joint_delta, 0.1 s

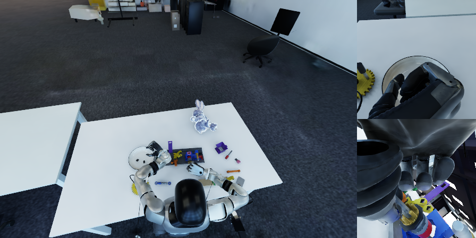R joints -29 -65 59 -11 -87 3 -32, 297 -63 42, 68 29 -67, 7 -94 -33, 10, tips 8 -85 131, 7 -107 130, 13 -77 86, 27 -80 86, 39 -82 70. L joints -68 40 -80 14 86 20 -84, 378 225 117, -10 90 -41, 99 10 -2, 43, tips 6 66 136, 2 121 135, 10 78 86, 25 81 82, 38 84 71. Camera -129 50 1011, 66 -4 -75, -4 -100 2

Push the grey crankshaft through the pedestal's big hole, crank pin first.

R496503499506501497499490t500500500i500500500m500500500r500500500 L500500500500500500500503t500500500m500500500l500500500
